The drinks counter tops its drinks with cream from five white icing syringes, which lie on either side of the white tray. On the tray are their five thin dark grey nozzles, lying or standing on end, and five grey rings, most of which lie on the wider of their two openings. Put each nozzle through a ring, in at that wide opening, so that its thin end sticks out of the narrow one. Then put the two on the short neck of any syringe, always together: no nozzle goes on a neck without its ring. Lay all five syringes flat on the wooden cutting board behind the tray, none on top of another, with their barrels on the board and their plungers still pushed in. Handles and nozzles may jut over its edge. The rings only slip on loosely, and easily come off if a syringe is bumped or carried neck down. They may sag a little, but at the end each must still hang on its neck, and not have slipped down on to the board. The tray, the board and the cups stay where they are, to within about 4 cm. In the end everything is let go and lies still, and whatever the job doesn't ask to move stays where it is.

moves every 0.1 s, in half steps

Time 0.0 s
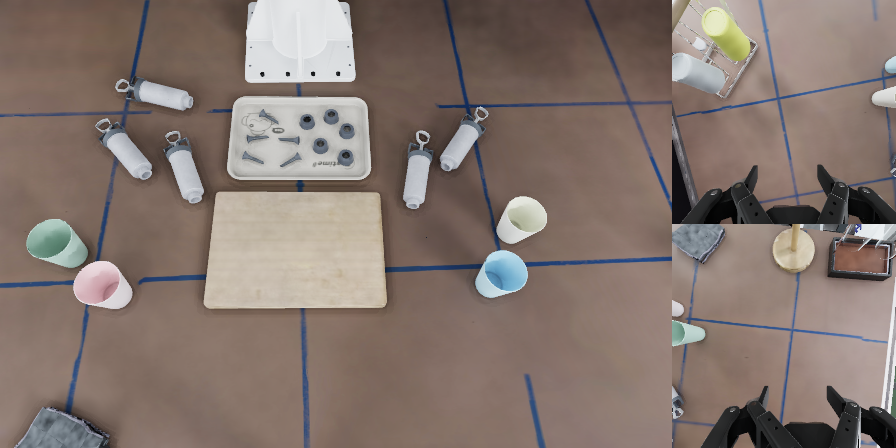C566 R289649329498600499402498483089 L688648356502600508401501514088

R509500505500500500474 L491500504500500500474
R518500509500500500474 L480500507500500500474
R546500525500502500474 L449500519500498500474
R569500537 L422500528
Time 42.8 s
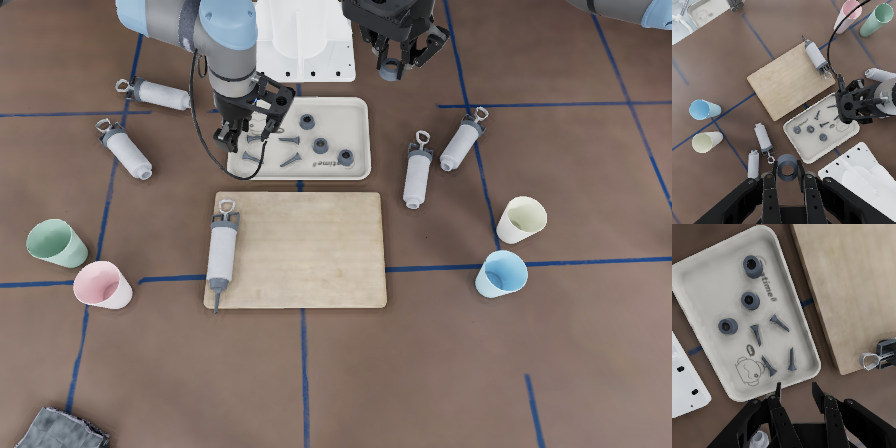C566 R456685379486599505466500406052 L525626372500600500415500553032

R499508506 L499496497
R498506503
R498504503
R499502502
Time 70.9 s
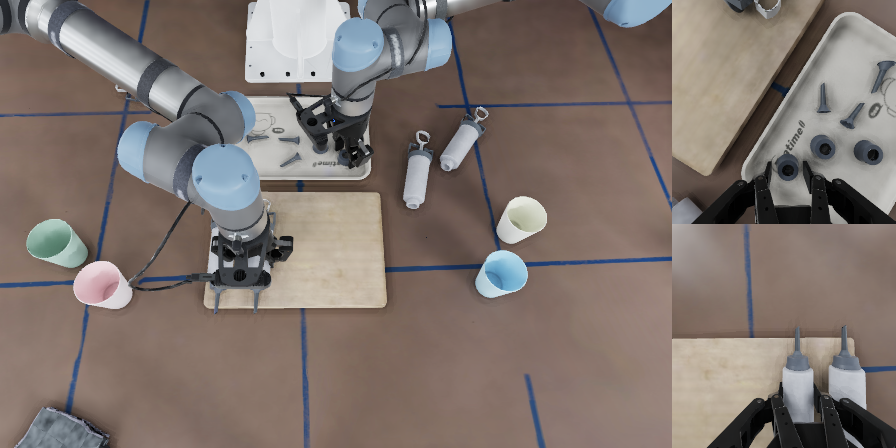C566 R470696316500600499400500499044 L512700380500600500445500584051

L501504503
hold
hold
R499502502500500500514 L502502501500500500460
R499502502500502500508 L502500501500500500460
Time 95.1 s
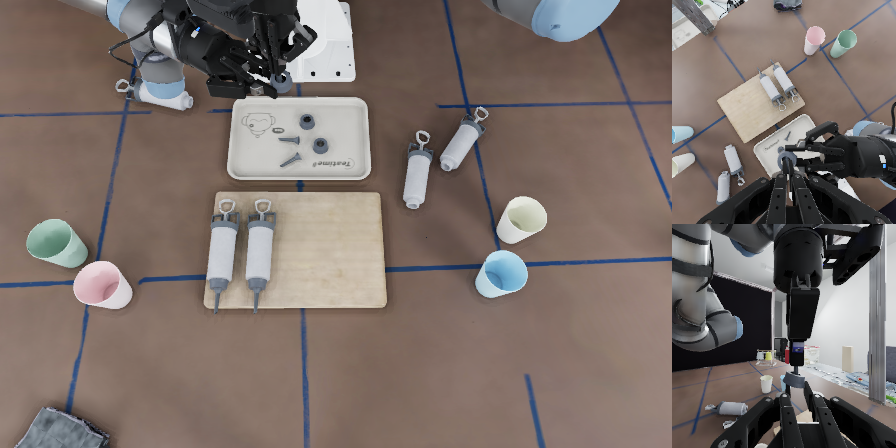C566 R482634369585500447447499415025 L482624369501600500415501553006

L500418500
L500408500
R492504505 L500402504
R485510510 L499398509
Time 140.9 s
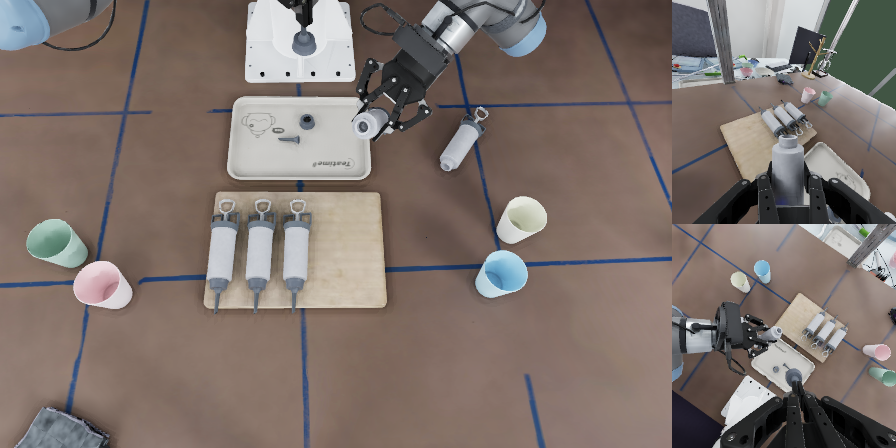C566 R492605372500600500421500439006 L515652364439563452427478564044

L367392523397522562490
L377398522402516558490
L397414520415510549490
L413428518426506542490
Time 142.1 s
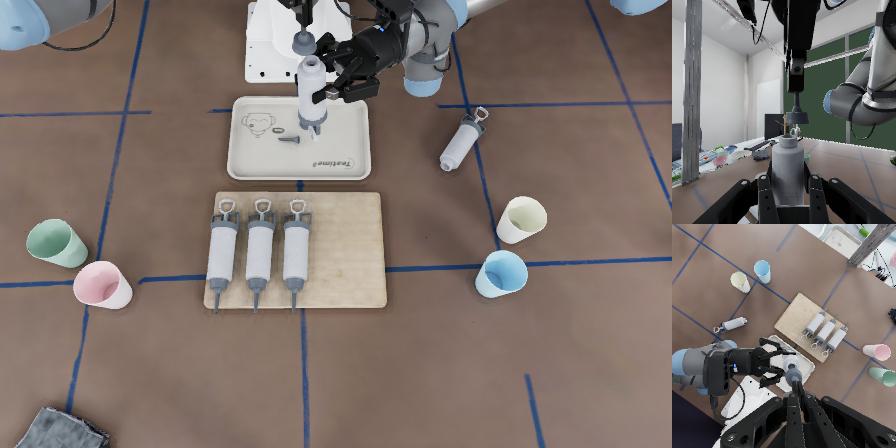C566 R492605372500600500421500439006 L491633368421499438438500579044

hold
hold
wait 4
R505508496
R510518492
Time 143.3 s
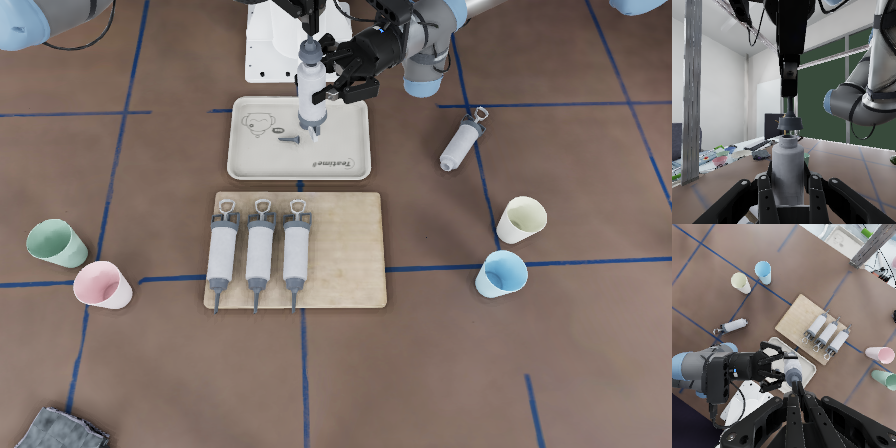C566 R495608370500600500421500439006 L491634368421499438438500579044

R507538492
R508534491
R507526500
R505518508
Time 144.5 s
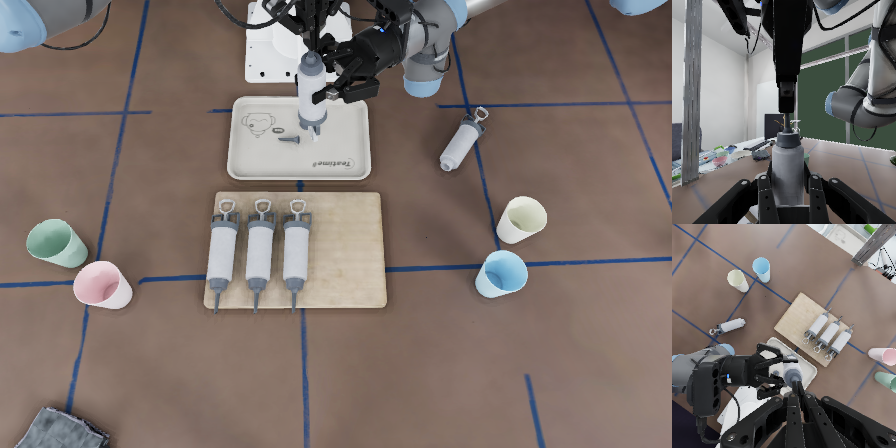C566 R495613369500600500421500439006 L491634368421499438438500579044

R508502507
R501502510
R496502507
R495502501
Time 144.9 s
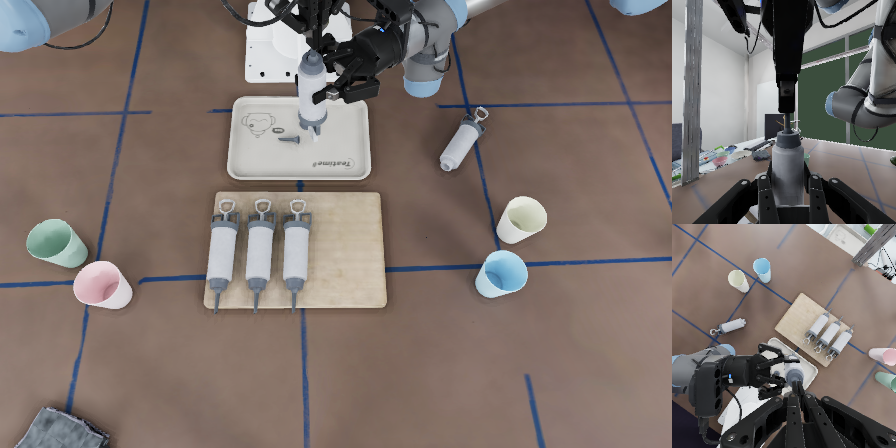C566 R495613370500600499421500439006 L492633368421499438438500579044

R496502500
R497504498
R497504498
R497504498
R497504498
R497504498
R497504498
R498502496
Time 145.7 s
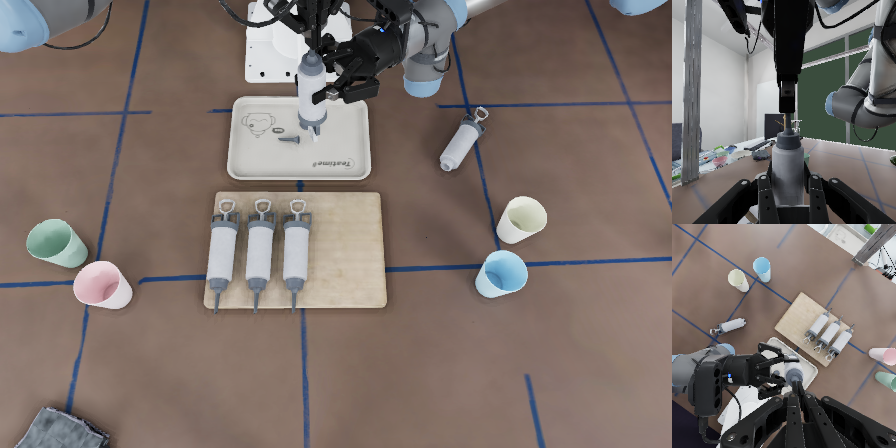C566 R495613370500600500421500439006 L491634368421499438438500579044

hold
hold
hold
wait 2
R502500501502498501540
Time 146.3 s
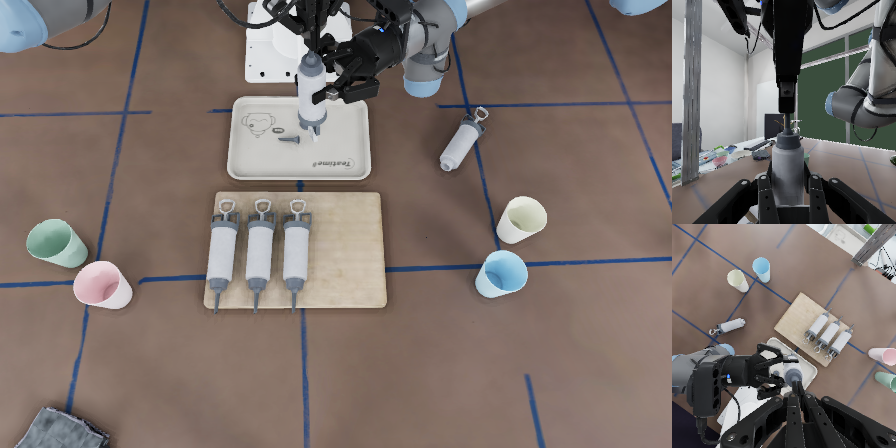C566 R495614370500600500421500439006 L491634368421499438438500579044

R502498501502498501540
R502488501502498501540
R502476501500500500540
R496454502500500500538
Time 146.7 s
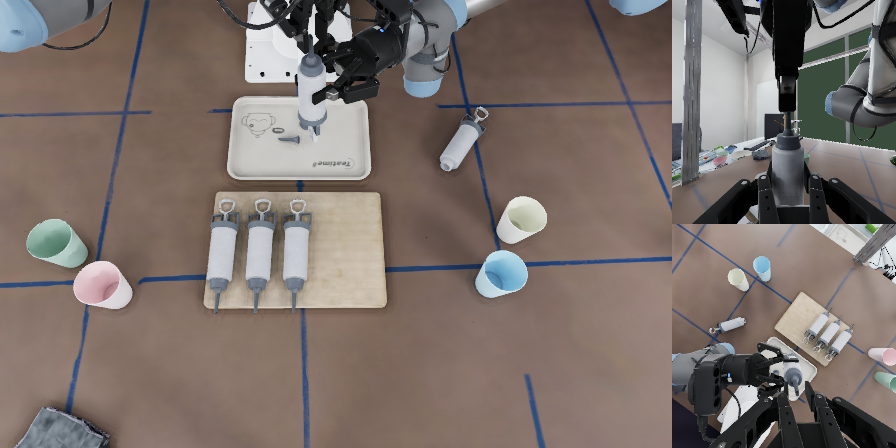C566 R495613370499600500421500438038 L491634368421499438438500579044

R491434507500500500520
R467436520500500500506 L503504495507498497490
R443446533498500499505 L507510488510498495490
R409470555 L516522473525494489490
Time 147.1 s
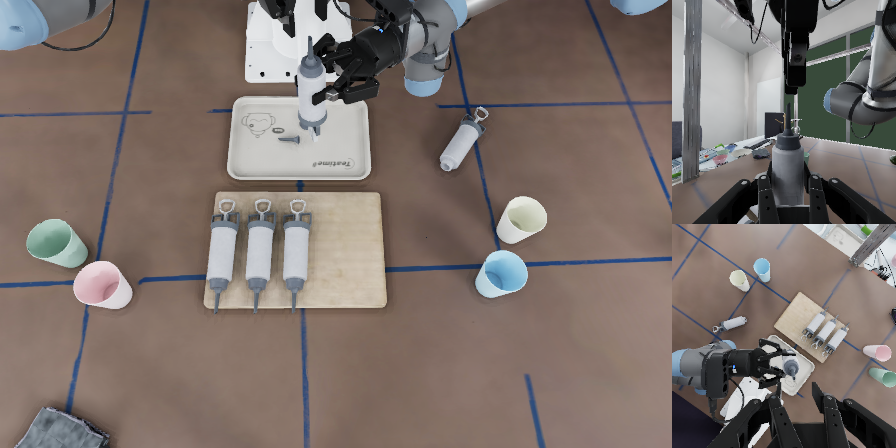C566 R491606372499600500421500438051 L492634367421501438438499579044

R381492571 L528534456535492484490
R382532581 L542554434555484475490
R393562585 L556570415571478468490
R435608582 L570588395587466459490
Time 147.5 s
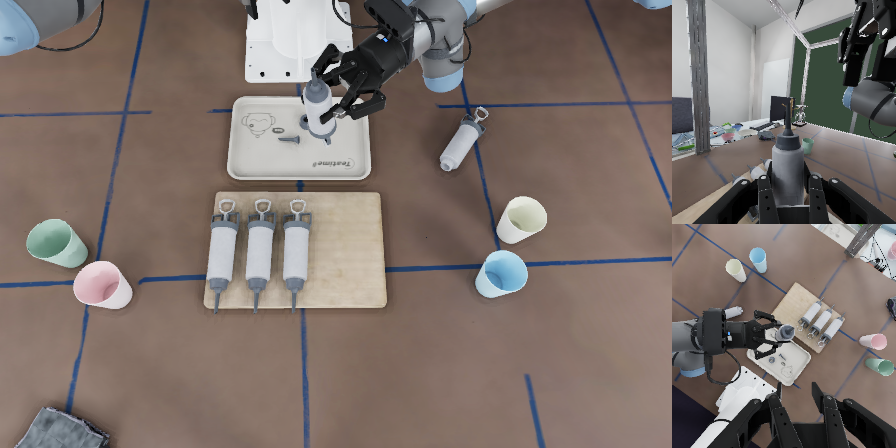C566 R478608380500600500421499438050 L495640360426521437434490574044

R471644576 L584602380599456455490
R504672570 L593610372605446449490
R527692568 L601614367607438445490
R540704566 L606614365605430442490
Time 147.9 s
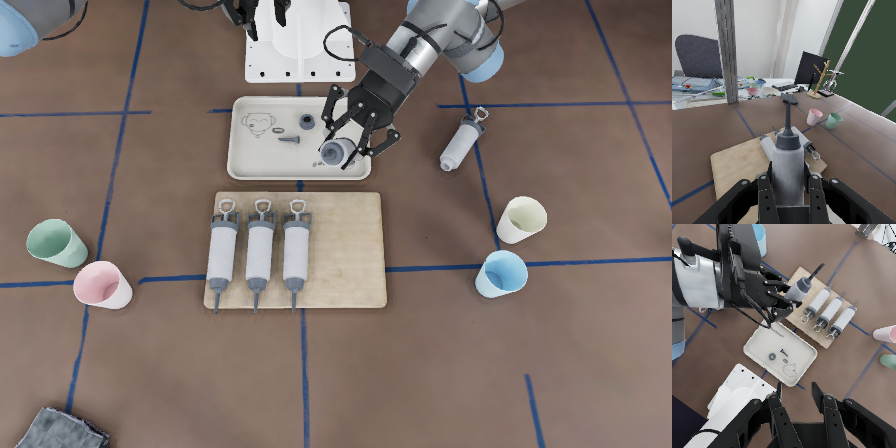C566 R477627388500600500421499438050 L504654345447562442418478553044

R546712563 L609612365601424440490
R548714564 L603612371593424439490
R551716563 L596616378585426439490
R549712562 L576618396574440451490
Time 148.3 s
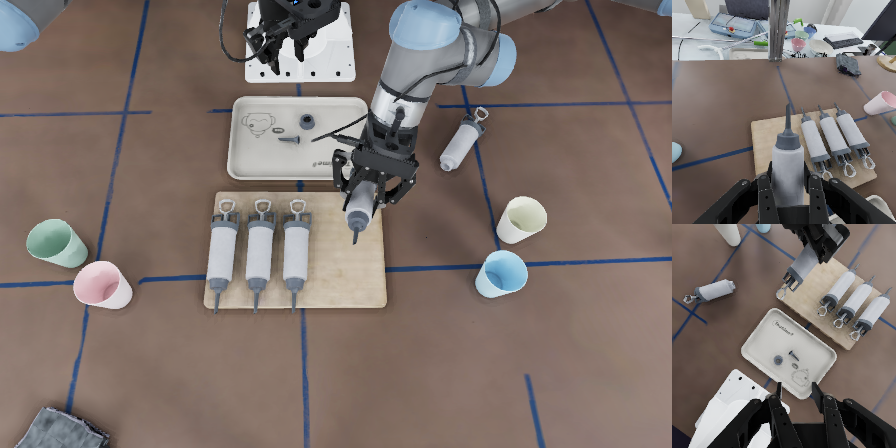C566 R483653396500600500421499438050 L516669329482591462402488518044

R548710559 L559620414563452461490
R538690549 L540616433551468473490
R529672541 L526614448543480484490
R519634527 L515598463536490491490
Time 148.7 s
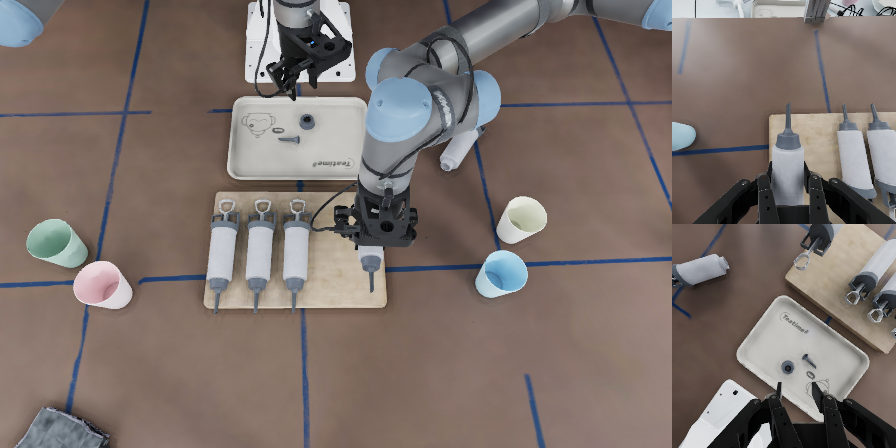C566 R489676401500600500421499438050 L522683320499599483400499501044

R510602518 L509586473531494495490
R504566512 L506566483526498499490
R502538508 L503550490522498499490
R501520505 L503536495519500500490
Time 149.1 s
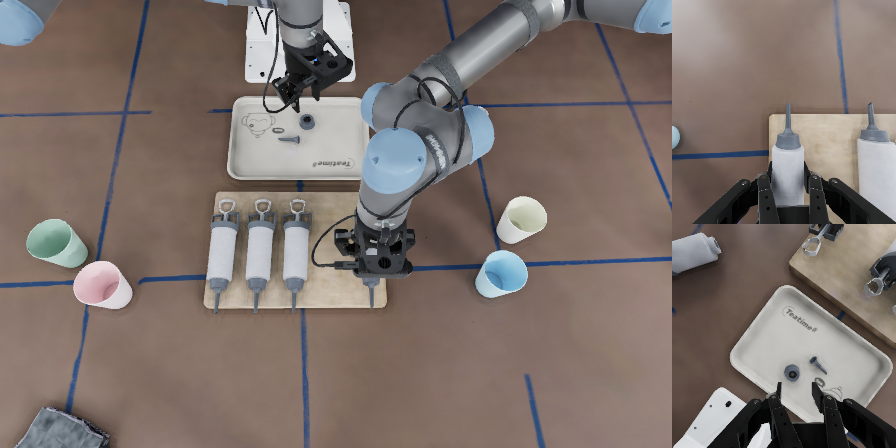C566 R489685403500600500421499438050 L522693318500600495400500499044

R500510504 L502528497516500500490
R500506504 L501518498512500500490
R499504502 L501510498507500500490
L501504498
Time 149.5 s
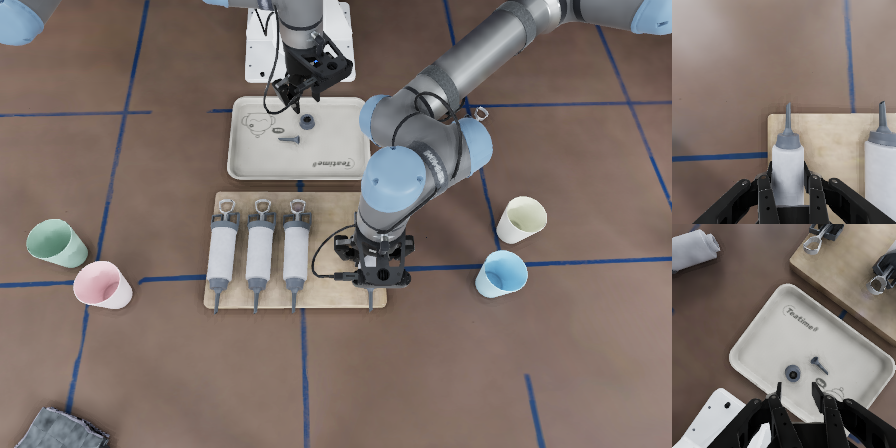C566 R489686403500600500421500438050 L522695318500600500400500499044

hold
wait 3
R500508500 L503502499
R502516501 L503504499
R502540501 L503504499
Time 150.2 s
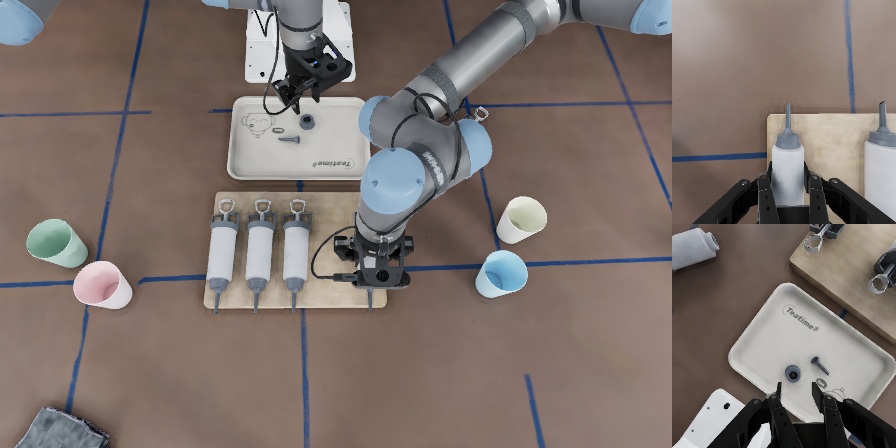C566 R489687403500600500421500438050 L522695318500600500400500499044

R502560501 L503504499
R500570500 L503504499
R500576500 L503504499
R500566500 L504504500
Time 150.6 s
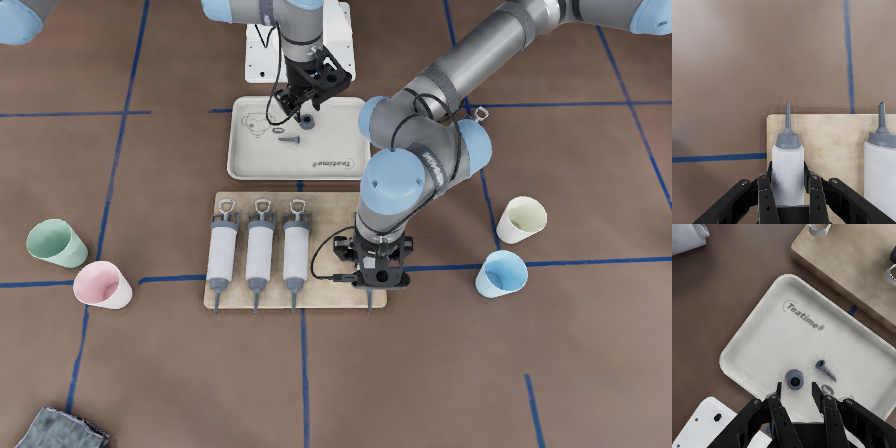C566 R490695403500600500421500438050 L522695318500600500400500499044

R500554500 L504504500
R500538500 L504504500
R500522500 L504504500
R500512500 L504502500
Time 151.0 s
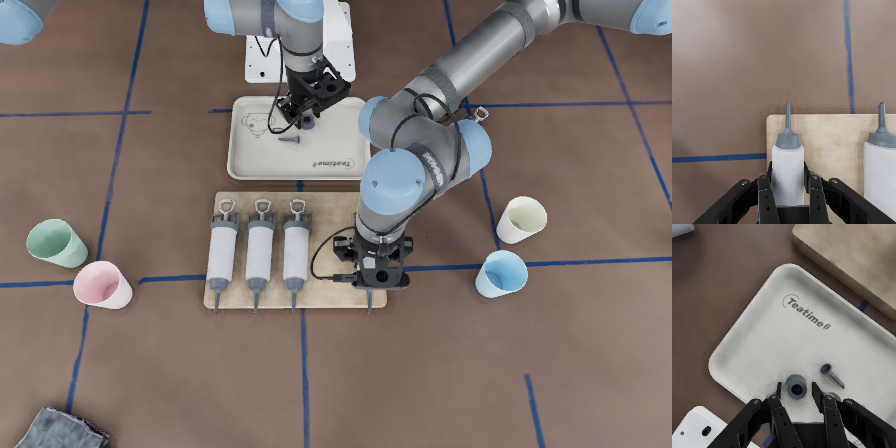C566 R490700403500600500421500438050 L522695318500600500400500499044

R500506500 L504502500
L504502500
L504502500
L504504500
L504502500
L504502500
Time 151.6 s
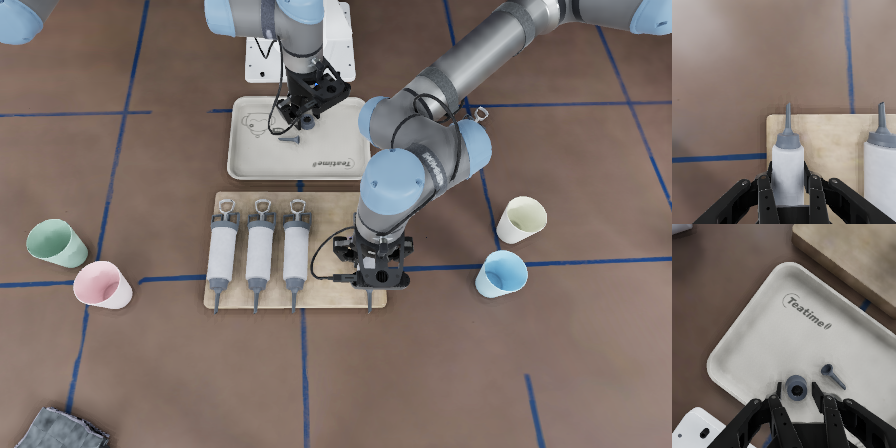C566 R490701403500600500421500438050 L522695318500600500400500499044

R500498500500500500460 L504502500500498500514
R500498500500500500460 L504502500500498500508
R500498500500500500460 L504502500500500500508
R500500500 L504504500500500500508
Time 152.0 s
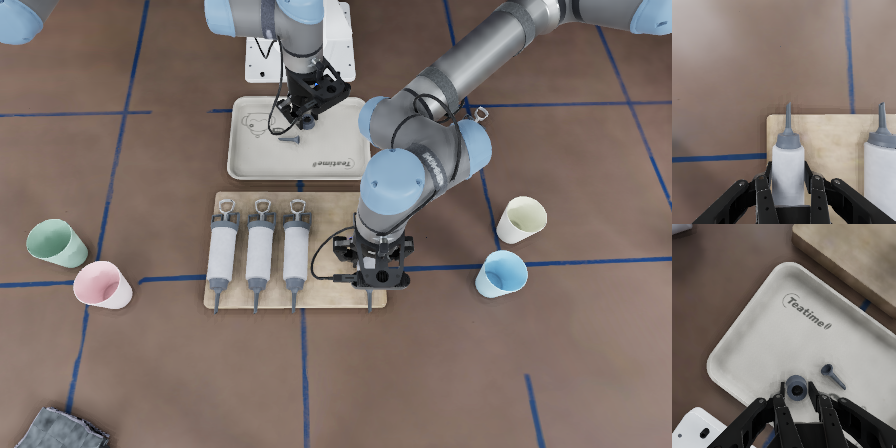C566 R490701403500600500421500438036 L522695318500600500400500499050

R500498500500500500460 L504502500
R500498500500500500468 L504502500
R500488500500500500468 L504490500
R500478500500500500468 L502478501
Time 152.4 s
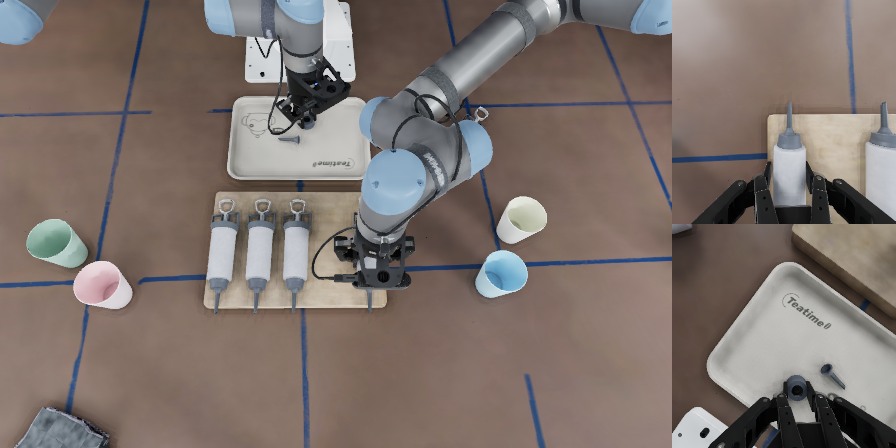C566 R489700403500600500421499438032 L522695318500600500400500499052

R500446500 L500444500
R500420500 L501414498
R491392492 L501386498
R482374487 L500368500
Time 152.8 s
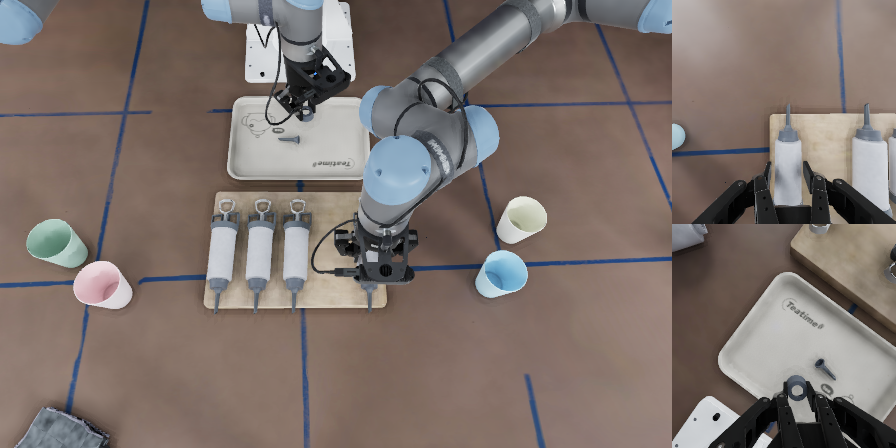C566 R489692403499600500421499438032 L522687318500600500400500499052

R451368468 L493382515501510498500
R421368453 L487404530501520498500
R387368435 L472438558500540496500
R365368422 L460466583500558496500
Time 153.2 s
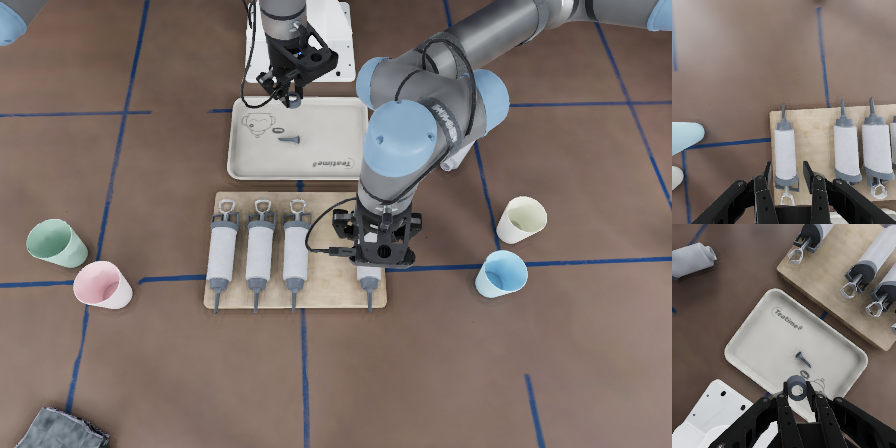C566 R481676398500600500421499438032 L521675321501600500400501507052

R352366416 L443488618501580494500
R347364413 L429500646502600492500
R343362413 L417508669503616490500
R341362412 L410510686504628489500
